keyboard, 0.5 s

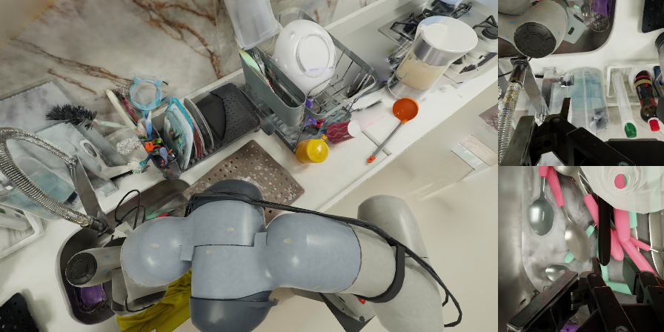R -432 910 69, -17 98 12, 69 21 -69, 29. L -450 420 -57, -29 88 38, -83 -3 -56, 88. Camera 1014, 0 90 44, 100 0 0

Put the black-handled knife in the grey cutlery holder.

R> s1 x1
